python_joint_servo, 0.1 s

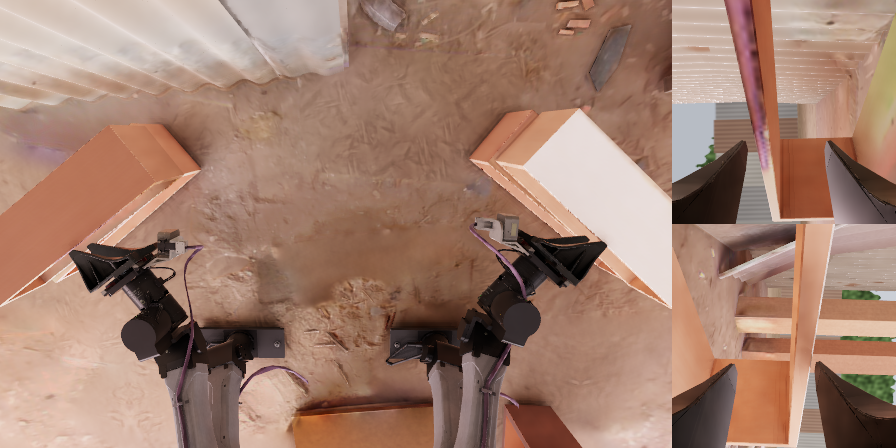R joints -17 65 28 34 26 -90, 304 -434 254, 73 -68 -4, 5 -1 100, 50. L joints 21 58 24 31 -16 90, 292 428 256, 80 60 -4, -3 -2 -100, 49. Camera 490 -37 999, -20 4 -98, -1 -100 -3
right.servo_j([-0.295, 1.130, 0.483, 0.602, 0.452, -1.579])
right.gripper.move(0.050)
left.servo_j([0.365, 1.004, 0.423, 0.544, -0.278, 1.569])
left.gripper.move(0.049)

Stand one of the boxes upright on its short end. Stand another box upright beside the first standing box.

right.servo_j([-0.356, 1.289, 0.618, 0.662, 0.375, -1.578])
left.servo_j([0.401, 1.202, 0.551, 0.638, -0.231, 1.571])
